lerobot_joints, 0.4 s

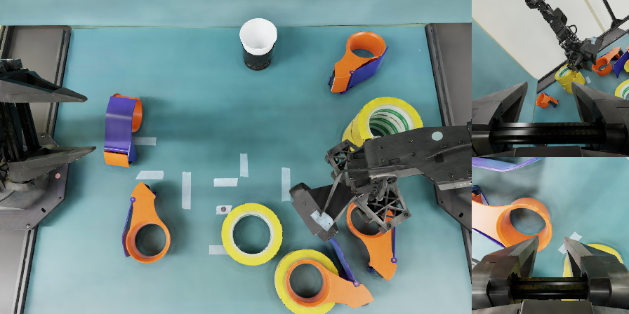R joints 4 0 35 5 66 -29, -36 -205 84, -6 -18 -98, 85 51 -14, 30. L joints 5 -62 66 61 -8 -23, 4 201 327, -1 -100 0, -79 1 -62, 55. Camera -135 -4 679, 28 4 -96, 1 -100 -4
{"right_j1.pos": 3.6, "right_j2.pos": -0.5, "right_j3.pos": 34.7, "right_j4.pos": 5.0, "right_j5.pos": 65.7, "right_j6.pos": -29.4, "right_grip.pos": 49, "left_j1.pos": 4.7, "left_j2.pos": -62.3, "left_j3.pos": 66.0, "left_j4.pos": 61.3, "left_j5.pos": -7.8, "left_j6.pos": -23.0, "left_grip.pos": 89}

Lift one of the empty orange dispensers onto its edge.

{"right_j1.pos": 4.7, "right_j2.pos": 3.7, "right_j3.pos": 40.1, "right_j4.pos": 5.6, "right_j5.pos": 56.4, "right_j6.pos": -30.7, "right_grip.pos": 48, "left_j1.pos": 4.7, "left_j2.pos": -62.3, "left_j3.pos": 66.0, "left_j4.pos": 61.3, "left_j5.pos": -7.8, "left_j6.pos": -23.0, "left_grip.pos": 89}
